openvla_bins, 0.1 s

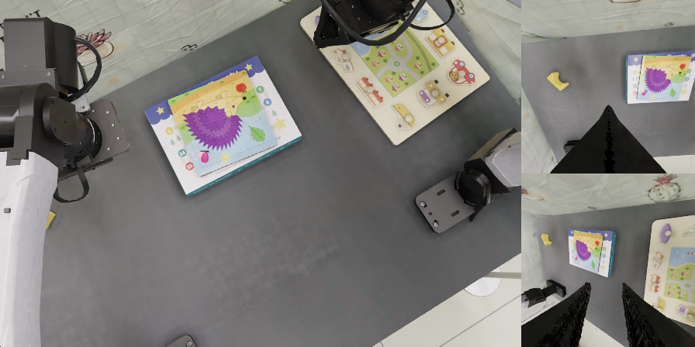R 99 -193 661, -48 24 84, 75 -38 54, 44. L -214 -36 626, -6 3 100, 92 -38 7, 0. Camera 801, 0 -19 -98

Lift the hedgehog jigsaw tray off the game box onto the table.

120 133 135 123 125 128 120 134 124 138 125 130 129 1
